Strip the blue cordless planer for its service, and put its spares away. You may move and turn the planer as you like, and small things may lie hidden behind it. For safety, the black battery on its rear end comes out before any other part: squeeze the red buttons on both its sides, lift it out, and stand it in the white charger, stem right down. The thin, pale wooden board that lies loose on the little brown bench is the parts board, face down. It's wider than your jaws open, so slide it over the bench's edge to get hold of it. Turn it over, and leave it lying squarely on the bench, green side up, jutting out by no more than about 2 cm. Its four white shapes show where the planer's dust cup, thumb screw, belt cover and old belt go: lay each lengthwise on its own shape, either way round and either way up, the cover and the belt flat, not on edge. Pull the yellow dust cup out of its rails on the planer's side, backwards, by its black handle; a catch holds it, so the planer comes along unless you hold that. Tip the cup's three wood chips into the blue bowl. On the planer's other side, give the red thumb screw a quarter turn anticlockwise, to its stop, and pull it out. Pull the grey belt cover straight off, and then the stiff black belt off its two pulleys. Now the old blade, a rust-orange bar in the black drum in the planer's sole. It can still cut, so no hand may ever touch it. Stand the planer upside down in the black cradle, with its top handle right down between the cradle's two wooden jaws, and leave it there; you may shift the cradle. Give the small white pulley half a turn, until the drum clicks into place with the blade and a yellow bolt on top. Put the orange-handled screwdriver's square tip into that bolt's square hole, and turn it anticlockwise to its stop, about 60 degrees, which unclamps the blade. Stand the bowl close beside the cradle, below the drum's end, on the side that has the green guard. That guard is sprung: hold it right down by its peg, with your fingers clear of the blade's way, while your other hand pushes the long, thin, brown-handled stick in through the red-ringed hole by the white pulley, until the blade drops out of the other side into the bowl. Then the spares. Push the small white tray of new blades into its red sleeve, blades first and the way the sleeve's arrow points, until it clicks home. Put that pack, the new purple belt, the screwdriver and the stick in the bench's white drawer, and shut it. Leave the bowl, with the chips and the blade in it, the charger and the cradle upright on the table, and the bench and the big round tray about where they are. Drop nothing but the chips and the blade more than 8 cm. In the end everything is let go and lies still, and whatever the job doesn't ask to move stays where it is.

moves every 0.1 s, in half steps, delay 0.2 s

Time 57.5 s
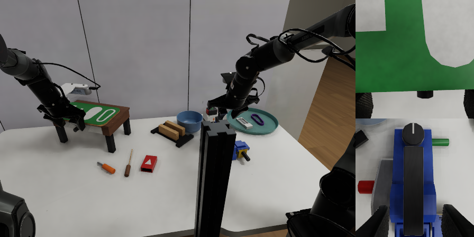C530 R539590405490590542598500522042 L408600405511594532596498473074

L507504505
L506504503
L506504503
L506504503
L506504503
L506502501
L504502501
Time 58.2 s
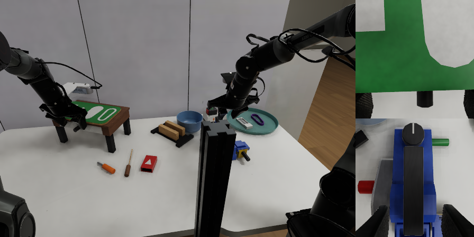C530 R539590405490590542598500522042 L408600407510594531596499472074

hold
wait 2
R497516508 L499480496
R496530513 L496462489
R496530513 L496462489
R496532513 L494454487
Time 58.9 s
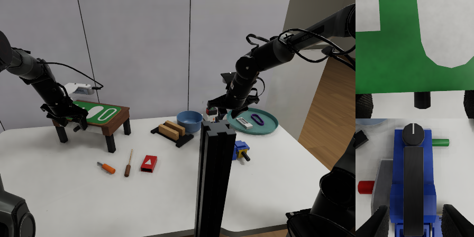C530 R538591405490590542597500522042 L409600407510595531596499472074

R496532513 L493456484
R496532513 L491458484
R496526511 L490464486
R496524510 L490474490
R496524510 L489482492
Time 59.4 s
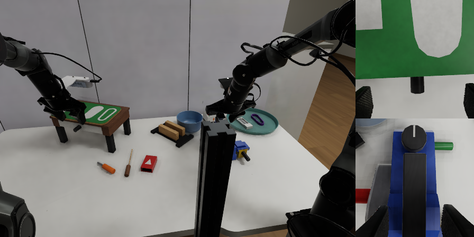C530 R538596408490590542597500523042 L409593405511594531596499471074

R496524510 L489488492
R496522510 L489490494
R496522510 L491490494
R497520508 L491490494
R497514506 L493490495
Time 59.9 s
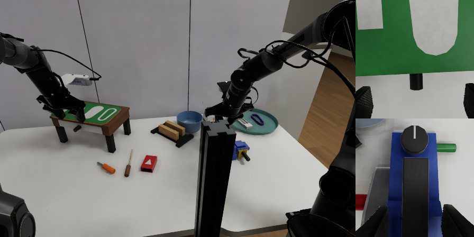C530 R537600409491590542597500523042 L409592405511594531596499471074

R497508504 L494494497
R497506504 L496498497
R498506502
R500506502
hold
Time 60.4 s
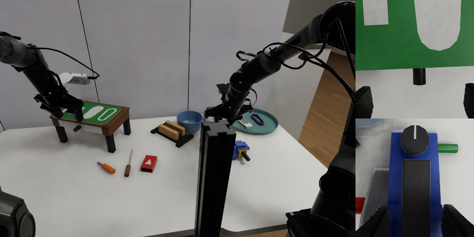C530 R537602410491590542597500523042 L408590404510594531596499471074

hold
hold
hold
R500500500500500500460
R500500500500500500460
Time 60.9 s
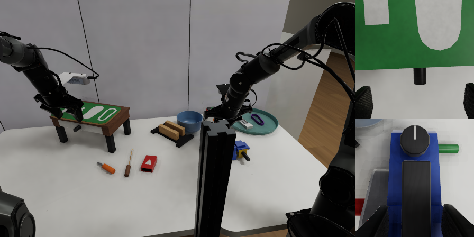C530 R537602410490590542597500522042 L408590404510594531596499471074

R500500500500500500472
R500500500500500500480
R500500500500500500481
R500500500500500500480
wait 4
R498492500500510502490 L528504489504502499500
R498484502500520502490 L557506477510504500500
R498478502498528502490 L576508473514506500500
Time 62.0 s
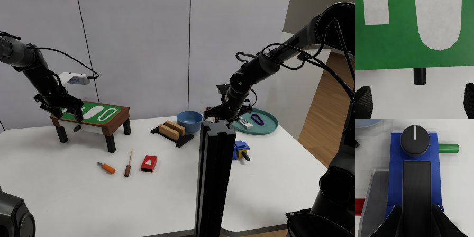C530 R537602410490590542597500522020 L408590404510594531596499471074

R498476502500524500490 L568506485512506500500
R497478504500524500490 L568506485514504498460
R495480507502526500490 L572506482514504498460
R494480511504530501490 L583510476516504499473
R494480509504524501490 L566506483513502498493
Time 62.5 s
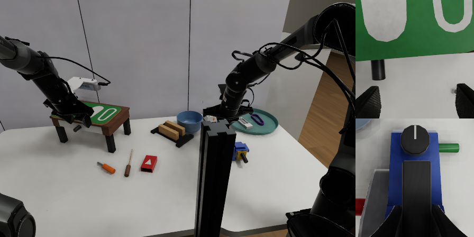C530 R538602410497591541600500506020 L420592397510592537595502467051

R496480510504524501490 L568506483515502496500
R494480509504524501490 L572508484515502495500
R494478511504528501490 L585510480517504495500
R494478509504522501490 L568508485513504496500
R496478510504524501490 L567508487515504496500
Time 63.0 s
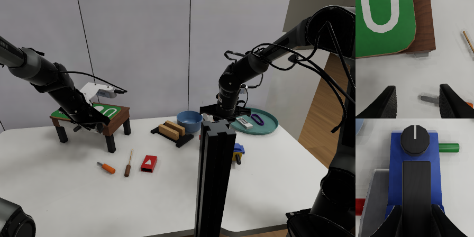C530 R537602410504591541599501489020 L434594392513589544593505464034

R494478509506526501490 L573510488515504495500
R494478509506530501490 L586512486517506493500
R497478508504522501490 L568508492513504494500
R497478508504522499490 L568508494515504495500
R497478508504524499490 L574510493517506495500
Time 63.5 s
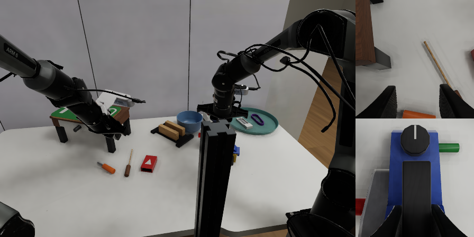C530 R536602411511591540596501471020 L449597388517584551591507459034

R495478507504530501490 L585516488519510495500
R497478508504524501490 L566514491515508496500
R499478508504524499490 L568520494513508494500
R497478506504526499490 L574524493513508494500
R495476505504530501490 L587528491516510493500
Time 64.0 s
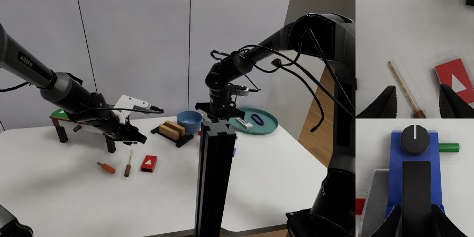C530 R536602412517591538591501458020 L462598385522578559589509455034

R497476504504524501490 L566524493511510494500
R497478504502522500490 L566524493512508492500
R495478503502524500490 L574526493514510492500
R495480503504526501490 L587530489518514491500
R496480501504520501490 L566524491514510492500
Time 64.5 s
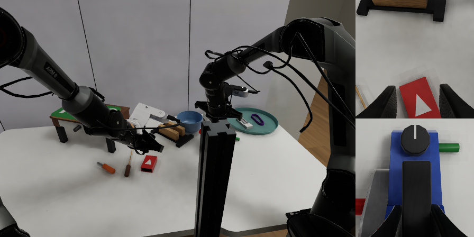C530 R536602412524591535582501443020 L477602384530571564586509450034

R498486500502516498490 L566522491514510492500
R495492503502512500490 L575524491514512492500
R495496505504510501490 L587526489516514491500
R495498503504508501490 L572518494514510490500
R495498503 L574514497516510489500
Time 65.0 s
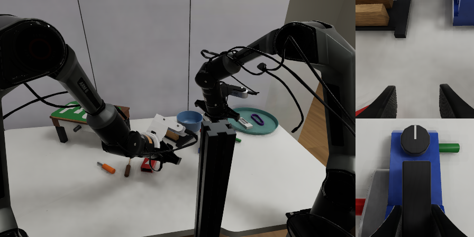C530 R536602412528591532575501434020 L491607381538563567582511443034

R496496501 L580516498516510489500
R498496502 L588518495519512487500
R496496501 L572514496514510488500
R496496501 L562514496512508490500
R496496501 L553512497512506492500
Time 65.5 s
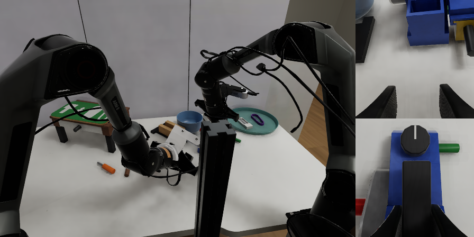C530 R535602412528591532574501432020 L506611380548554569577513437034

R497498504 L552512495510508492500
R498498502 L543510495509506493500
L537508496507504493500
L533506496507504493500
L529506497505504495500
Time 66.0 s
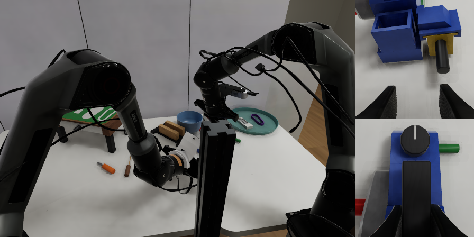C530 R535602412528590532573501431020 L514614379553548570574514435034

L525506498505504495500
L525506498505504495500
L527506497505504495500
L523506494503502494500
L517504495
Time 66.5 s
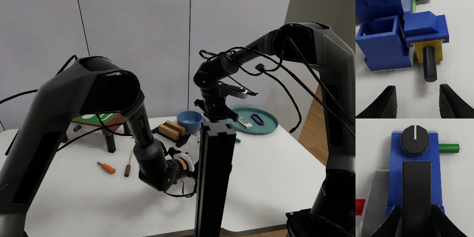C530 R535602412529590532573501432020 L519615379555545570573514433034

L511502496
L510502500
L508502499
L508502499
L506502499
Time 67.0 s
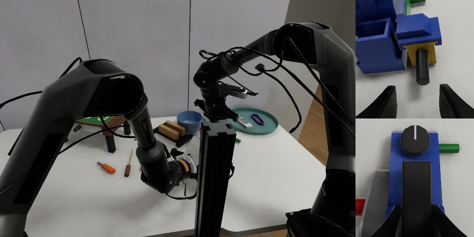C530 R535602412529590532573501432020 L521615378557544570572514433034

L504500499
hold
hold
hold
hold
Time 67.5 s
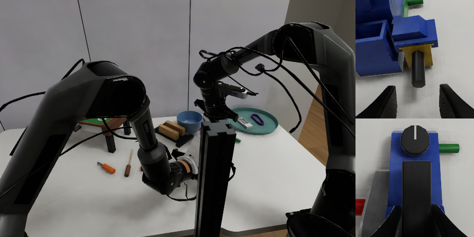C530 R535602412529590532573501432020 L522616378557543570572514432034

L512502514
L522506526502502500500
L525508531
L518510523
L511514520
L509514518
L507514516
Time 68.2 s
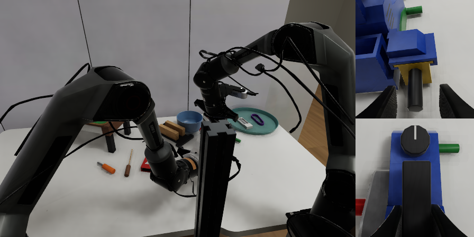C530 R535602412529590532573501431020 L526616382558541571573513433034

L507514516
L505514515
L505512515
L504512513
L501508508
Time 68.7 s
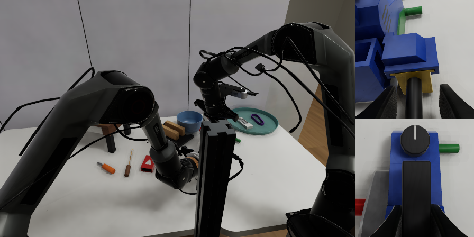C530 R535602412529590532573501431020 L529618385558541570573513433034

L497508506
L495506503
L495506503
L495506503
L495504503
L498504502
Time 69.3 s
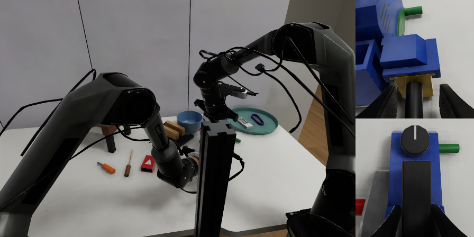C530 R535602412529590532573501431020 L530618386558541570573513433034

hold
hold
hold
L500500500500500498466
L500500500500500498466
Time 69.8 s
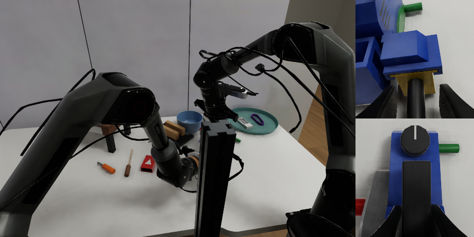C530 R535602412529590532573501431020 L529619386558542570572514432034

L500498500500500498480
L500498500500500498487
L500500498500500498487
L500500498500500498487
hold
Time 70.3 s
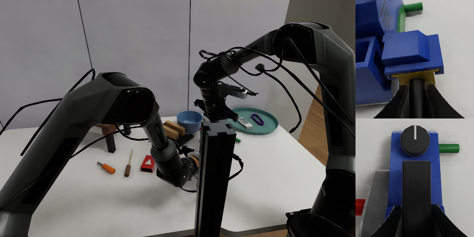C530 R535602413529590532573501432020 L529619386558542570572514432013

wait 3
R503514505
R507528509
R507526507 L488500488
R505524505 L476500476
R506524503 L467500468
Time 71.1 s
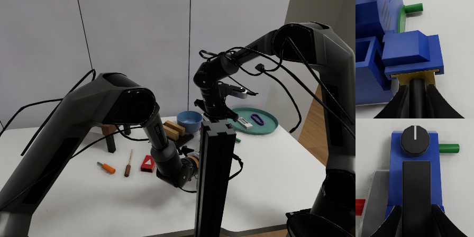C530 R535602413529590532573501432020 L529619386558542570572514432013

R506524503 L467500466
R506524503 L475500471
R506522503 L485498481
R506522501 L488498486
R506522499 L490498486
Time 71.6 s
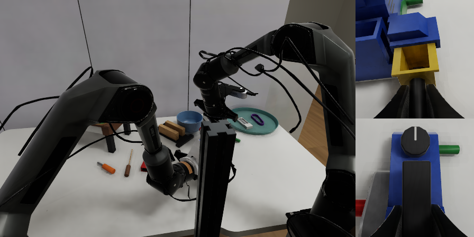C530 R535602413529590533573502432020 L523619381558541570572514432013

R506522499 L490494486
R504522499 L493490484
R505522497 L493490484
R505522497 L492490486
R505522497 L495490491
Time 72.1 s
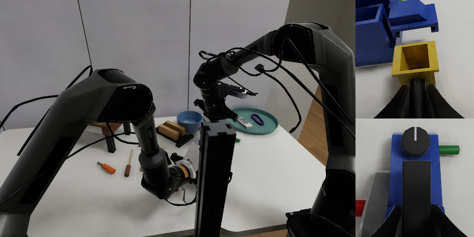C530 R535602413529590534573502432020 L521620378558542570572514432013

R507522497 L501490496
R505522497 L502490498
R505522497 L504490499
R505522497 L504490499
R505522497 L504490501
R507522497 L502492500
R505522497 L500494500
